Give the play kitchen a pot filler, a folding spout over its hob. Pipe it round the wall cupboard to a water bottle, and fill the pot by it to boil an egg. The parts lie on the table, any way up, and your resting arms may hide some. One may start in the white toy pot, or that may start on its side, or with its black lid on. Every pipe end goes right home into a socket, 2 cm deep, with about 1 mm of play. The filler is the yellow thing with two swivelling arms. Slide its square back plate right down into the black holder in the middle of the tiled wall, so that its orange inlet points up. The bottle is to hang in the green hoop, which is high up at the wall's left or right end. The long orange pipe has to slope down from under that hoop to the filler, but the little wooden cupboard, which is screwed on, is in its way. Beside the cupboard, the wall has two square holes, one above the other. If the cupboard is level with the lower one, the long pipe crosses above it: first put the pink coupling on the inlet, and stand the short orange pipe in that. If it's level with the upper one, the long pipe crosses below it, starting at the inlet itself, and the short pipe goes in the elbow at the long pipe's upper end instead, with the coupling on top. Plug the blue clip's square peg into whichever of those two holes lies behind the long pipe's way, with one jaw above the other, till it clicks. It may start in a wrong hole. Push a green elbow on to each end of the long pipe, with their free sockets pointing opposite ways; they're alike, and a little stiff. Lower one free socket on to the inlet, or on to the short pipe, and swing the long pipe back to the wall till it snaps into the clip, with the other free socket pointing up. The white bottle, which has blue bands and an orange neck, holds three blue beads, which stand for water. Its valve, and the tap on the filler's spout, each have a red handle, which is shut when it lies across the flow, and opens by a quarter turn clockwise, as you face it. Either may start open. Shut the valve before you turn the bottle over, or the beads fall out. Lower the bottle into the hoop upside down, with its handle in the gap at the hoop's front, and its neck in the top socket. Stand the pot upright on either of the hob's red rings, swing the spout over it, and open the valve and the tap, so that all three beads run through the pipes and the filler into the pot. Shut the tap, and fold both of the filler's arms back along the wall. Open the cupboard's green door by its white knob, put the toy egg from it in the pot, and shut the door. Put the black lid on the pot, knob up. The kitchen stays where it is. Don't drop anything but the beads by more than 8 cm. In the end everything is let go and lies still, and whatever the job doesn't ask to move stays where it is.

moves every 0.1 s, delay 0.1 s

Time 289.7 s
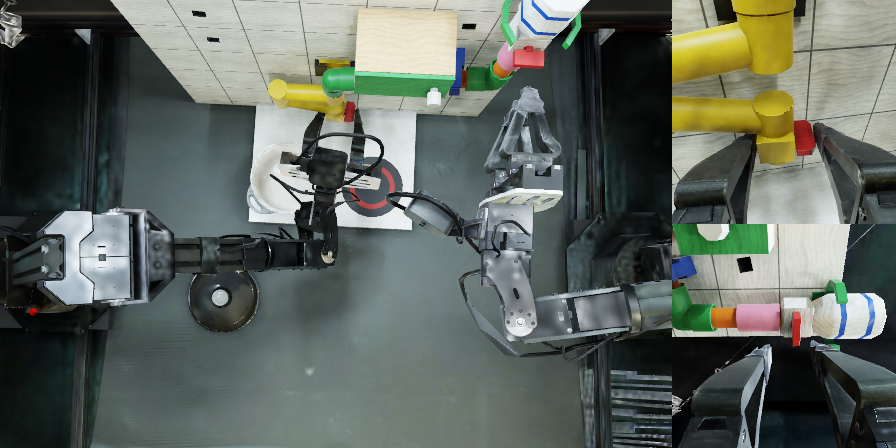C584 R547642294504507600497400507029 L501714313523513597597496477043

R501495500 L492506478501523502490
R501495500 L490506478500522502490
R501495501 L490507479500522503490
R501495500 L489506479500522503490
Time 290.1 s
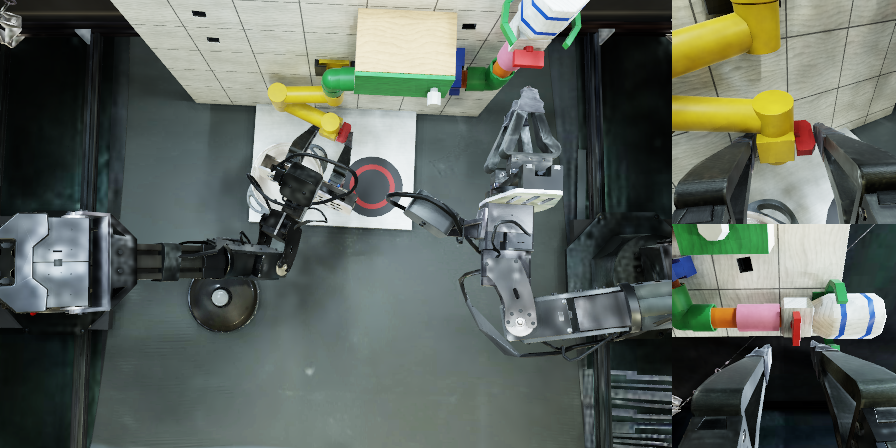C584 R547642294504506600498400507029 L500714305548512587588497452043

R501496500 L488508480501523503490
R502496501 L487507481501523503490
R502496501 L485509482501522503490
R502496501 L485509482501522503490
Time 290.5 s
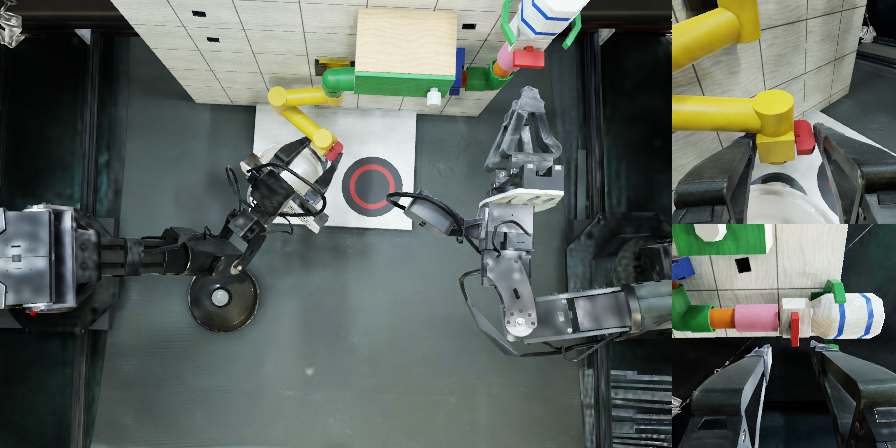C584 R547641294504506600498400506029 L497715298570511571571498430043

R501496501 L484509483501522504490
R501497500 L483509484501523504490
R501497501 L482510484501523504490
R501497500 L482510484501523503490
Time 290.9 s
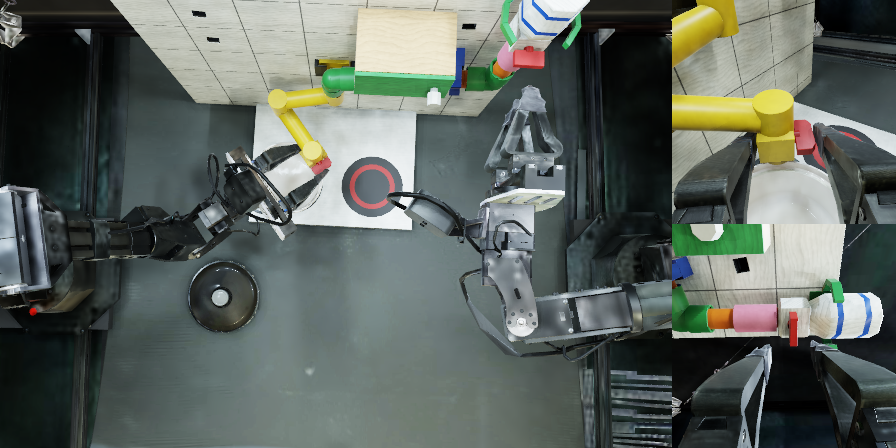C584 R547641294504506600498400506029 L492715293586512550550499414043

R501497500 L482509484501523503490
R501497501 L481509483500523503490
L482509485500522503490
R501498501 L484509486500520503490
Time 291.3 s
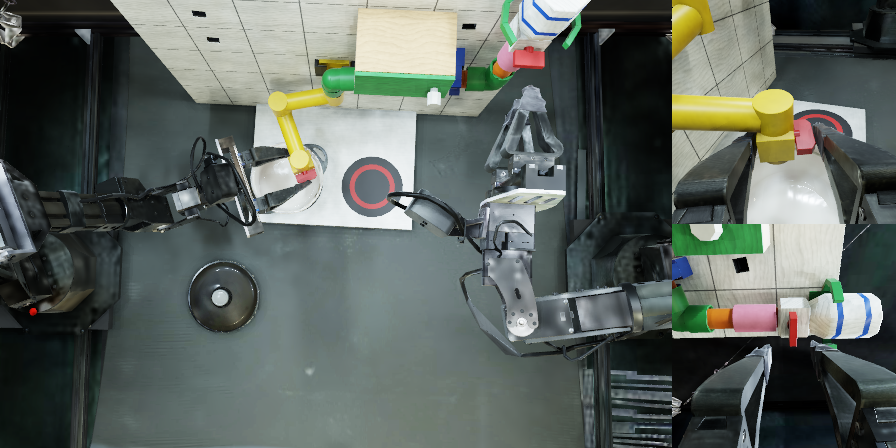C584 R547641294504506600498400506029 L487715289596512526526500403043

R501498501 L487509488500516503490
R502498501 L488509489500514503490
R501498500 L489507490500513502490
R501498500 L489508490500513502490
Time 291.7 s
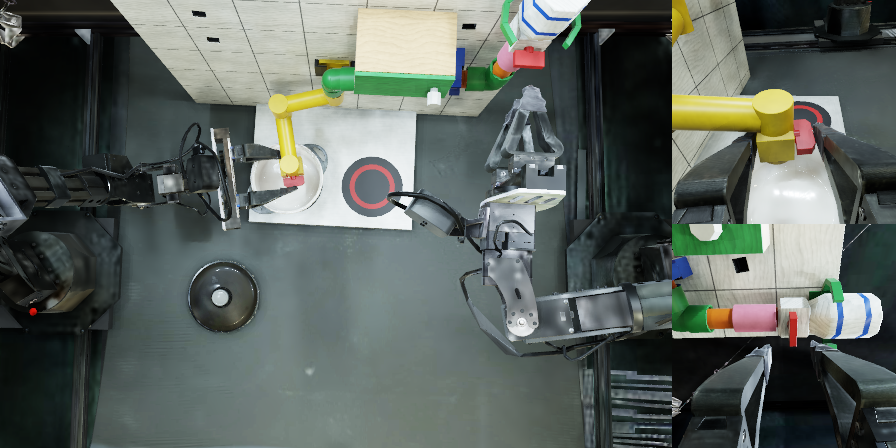C584 R547641294504506600499400506029 L483716287599513509508501400043

R501498500 L491508493500510502490
R501498501 L492508497499508502490
R501498500 L493507497499507502490
R501498501 L495508498499505502490
